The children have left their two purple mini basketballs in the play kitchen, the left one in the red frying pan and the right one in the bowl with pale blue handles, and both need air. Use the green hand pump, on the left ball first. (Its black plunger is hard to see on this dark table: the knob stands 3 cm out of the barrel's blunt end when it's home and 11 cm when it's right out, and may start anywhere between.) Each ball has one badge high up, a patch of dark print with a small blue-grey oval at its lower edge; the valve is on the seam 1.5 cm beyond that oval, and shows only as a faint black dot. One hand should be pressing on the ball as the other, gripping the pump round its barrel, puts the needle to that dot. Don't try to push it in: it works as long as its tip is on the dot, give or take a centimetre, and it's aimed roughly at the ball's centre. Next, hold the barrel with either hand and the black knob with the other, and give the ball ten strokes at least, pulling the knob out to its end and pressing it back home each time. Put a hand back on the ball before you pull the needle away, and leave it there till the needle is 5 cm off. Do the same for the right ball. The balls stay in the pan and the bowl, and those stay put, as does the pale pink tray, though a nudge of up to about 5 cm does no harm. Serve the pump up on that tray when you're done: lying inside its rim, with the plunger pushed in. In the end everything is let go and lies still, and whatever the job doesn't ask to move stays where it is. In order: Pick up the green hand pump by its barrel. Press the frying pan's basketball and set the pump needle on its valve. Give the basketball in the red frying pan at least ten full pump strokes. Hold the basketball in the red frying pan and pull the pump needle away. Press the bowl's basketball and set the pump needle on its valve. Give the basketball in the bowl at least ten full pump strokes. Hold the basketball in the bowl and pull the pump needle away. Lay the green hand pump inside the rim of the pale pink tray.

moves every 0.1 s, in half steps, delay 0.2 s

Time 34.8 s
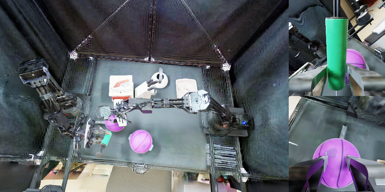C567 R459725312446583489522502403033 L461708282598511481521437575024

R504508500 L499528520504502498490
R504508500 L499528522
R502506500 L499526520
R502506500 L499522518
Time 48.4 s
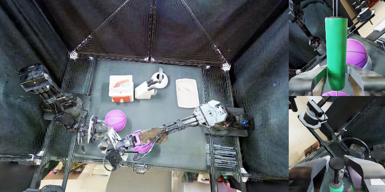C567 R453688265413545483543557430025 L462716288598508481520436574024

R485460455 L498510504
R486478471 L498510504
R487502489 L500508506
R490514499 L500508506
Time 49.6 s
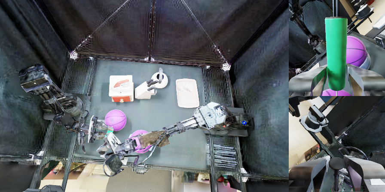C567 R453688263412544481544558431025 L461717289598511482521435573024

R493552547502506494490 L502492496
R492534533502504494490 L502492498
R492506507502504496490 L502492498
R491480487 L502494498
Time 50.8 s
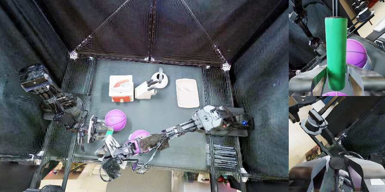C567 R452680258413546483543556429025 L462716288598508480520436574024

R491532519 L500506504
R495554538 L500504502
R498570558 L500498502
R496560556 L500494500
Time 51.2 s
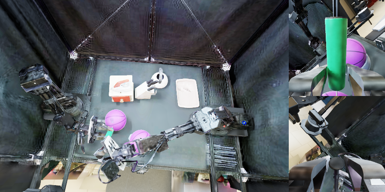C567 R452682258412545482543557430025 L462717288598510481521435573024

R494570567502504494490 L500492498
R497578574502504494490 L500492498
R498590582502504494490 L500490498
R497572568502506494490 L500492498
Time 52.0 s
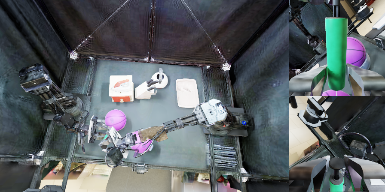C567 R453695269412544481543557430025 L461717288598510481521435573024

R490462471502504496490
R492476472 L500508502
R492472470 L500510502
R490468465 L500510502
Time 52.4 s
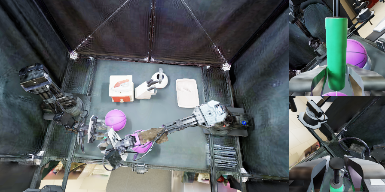C567 R453688265412545483543557430025 L462715288598508481520436574024

R487458455 L500510504
R488474471 L500510504
R491498491 L500508502
R494508500 L500506504
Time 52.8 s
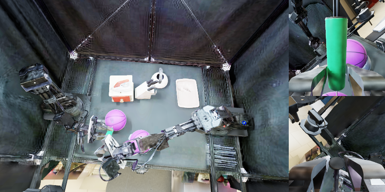C567 R452680258413546483543556429025 L462716288598508480520436574024

R497532518 L500504502
R499552538
R500564554 L500498500
R498560556 L500490496
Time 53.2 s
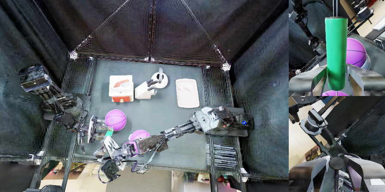C567 R452682258412544482543557430025 L461717289598510481521435573024

R496564556502504494490 L500490494
R496560554502504494490 L500490494
R497556552502504494490 L500490494
R497554548502504494490 L500490494
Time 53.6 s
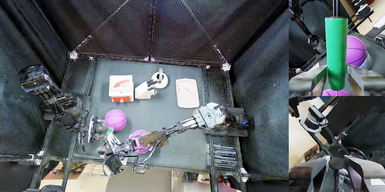C567 R453688263412544481543558431025 L462718289598511482521435573024

R497550546502504494490 L500492494
R497546542502504494490 L500494496
R497542538502504494490 L500494496
R496542536502504494490 L500494496
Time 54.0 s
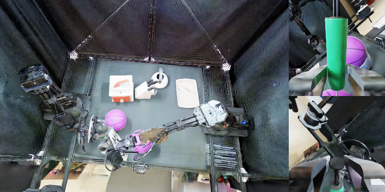C567 R453692267412544481543557430025 L462717289598510482521435573024

R496542534502504494490 L500496496
R496540534502504494490 L502496498
R498536530502504494490 L502498498
R498530526502504494490 L502500500
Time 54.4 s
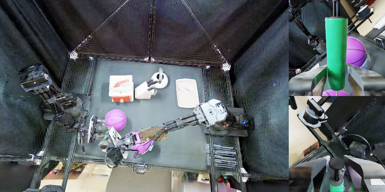C567 R453694269412544481543557430025 L461717288598510481521435573024

R498528524502504494490
R498526524502504494490
R498528524504504494490
R498528524504504494490
R497524520502504496490 L500504502
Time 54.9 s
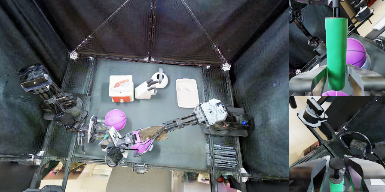C567 R453695270412544482543557430025 L461716288598509481521435573024

R497518516 L500504502
R497514510
R498510506
R498510506
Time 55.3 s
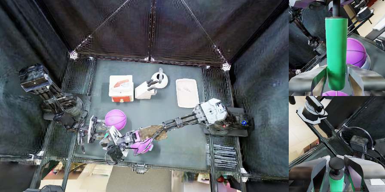C567 R453697271413545483543557430025 L461716288598509481521436574024

R496506506
R498504504
R498506504
R498504504
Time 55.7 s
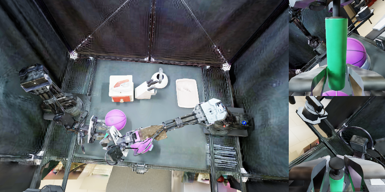C567 R453697272413545483543557430025 L462717288598510481521436574024

R498504504
R498504504
R498504504
R498504504
R498504504
R498504504
R498502504
R497478486 L500500506
R494454470 L501500510
R495434456 L499500510
R498418436 L499504512
R499402424500494506490 L499508514
R500396416501492508490 L501510514
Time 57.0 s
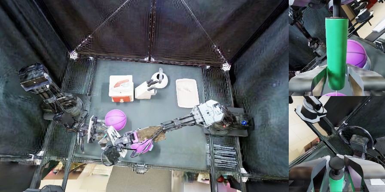C567 R451694270414549486543554428025 L461715288597508479521436574024

R505416429501492510490 L501512514
R511440449501492510490 L501510514
R511454461501492510490 L499512512
R511482485501494508490 L499508508
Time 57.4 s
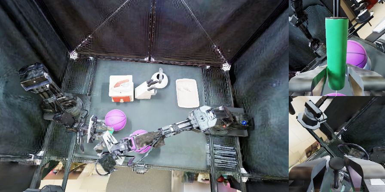C567 R450686264414549486543555428025 L461715288598508479521436574024

R514504503501494508490 L500504506
R517520519499494508490
R515510511498494506490 L502496498
R513516517498496504490 L500494496
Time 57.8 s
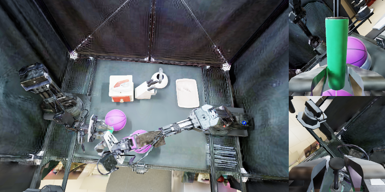C567 R450690267413548485543556429025 L461717289598510481521435573024

R514524523498496504490 L500494496
R514534531498496504490 L500496496
R511514515498496506490 L500496498
R508500503 L500494496
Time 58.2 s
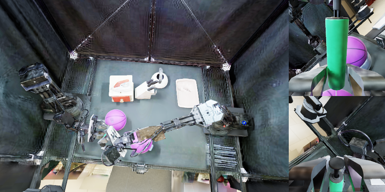C567 R451698273413547485543556429025 L461717290598510481521435573024

R506500500 L500496496
R505476480 L500496496
R501454460 L500498496
R500434440
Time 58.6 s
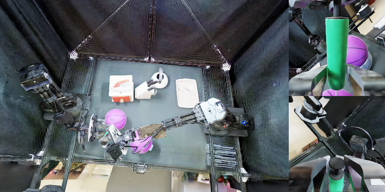C567 R452698274412545484543557430025 L462717290598510482520435573024

R500438442 L500502496
R503424430498494506490 L500506500
R503412420498492506490 L500506500
R504398410499492508490 L500508502
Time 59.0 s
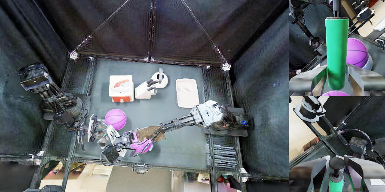C567 R451694271414549487543555429025 L461716289598508480520436574024

R509416421499492508490 L500508502
R512440443499492508490 L500508502
R513452455499492508490 L500506500
R514480477499492508490
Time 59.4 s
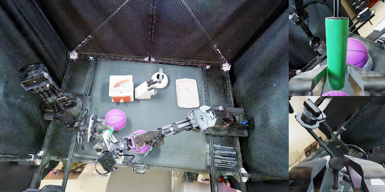C567 R449686265414550487543555428025 L461716289598509481520436574024

R518506497499492508490 L500502498
R519522517499492508490 L500498496
R517510509498494506490 L500494498
R515516513498496504490 L500494496
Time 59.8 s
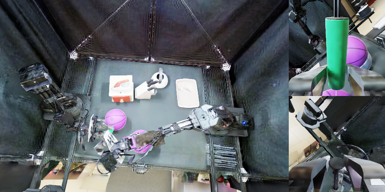C567 R450690267413548485543556429025 L461717290598510481521435573024

R515520519498496504490 L500494496
R516532529498496504490 L500492498
R513516515498496504490 L500492498
R510496499 L500492496
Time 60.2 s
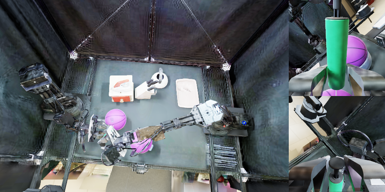C567 R451698274413548485543556430025 L461717290598511482521435573024

R506496500 L500492494
R505474478 L500494496
R501450460 L500496496
R500430440
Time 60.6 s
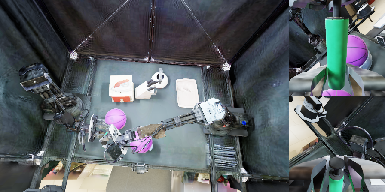C567 R452698274413546484543557430025 L462717290598511482521435573024

R502438442 L498506500
R503426430498494506490 L498512506
R504412418499492508490 L498514506
R506398405499492508490 L501514508
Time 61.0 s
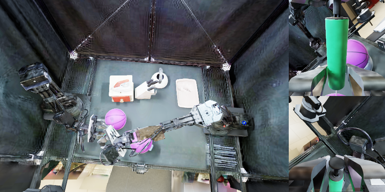C567 R450694271414550487543555428025 L462715289598507480520436574024

R509418421499492508490 L500514506
R512438441499492508490 L500510506
R513454455499492508490 L498506504
R517484479499492508490 L498504504
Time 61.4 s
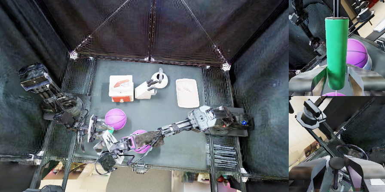C567 R449686265414550487543555428025 L462716289598509480520436574024

R518506497499492508490 L498502502
R519520517499494508490 L500496500
R518508507498494506490 L500494496
R517514511498496504490 L500492496
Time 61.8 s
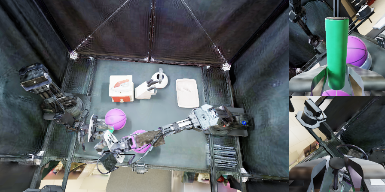C567 R450691267413548486543557430025 L461717290598511481521435573024

R515520519496496504490 L500490496
R516532527498496504490 L500490496
R513514513496496504490 L500490496
R510494497498496504490 L500490496
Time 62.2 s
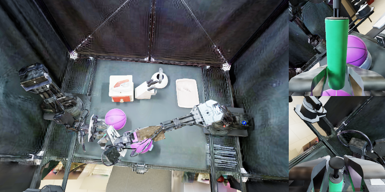C567 R451697273413548485543557430025 L461717290598511482521435573024

R508494497 L500490494
R505474478 L500492496
R503448458 L500492496
R502434442 L500496496
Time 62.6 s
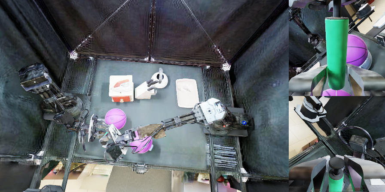C567 R452698274413546484543557430025 L462717290598511482521435573024

R502440442
R504432434496494506490 L502510502
R505428431497494508490 L500512504
R507428429499492508490 L502512504
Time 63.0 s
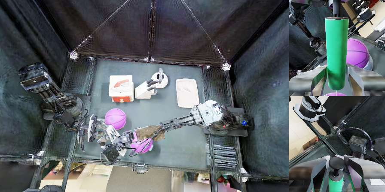C567 R450694272414549487543556429025 L461715289598508480520435574024

R509432431499492508490 L500514506
R510436437497492508490 L500514506
R512442439497492508490 L500512504
R512444443499492508490 L500510504
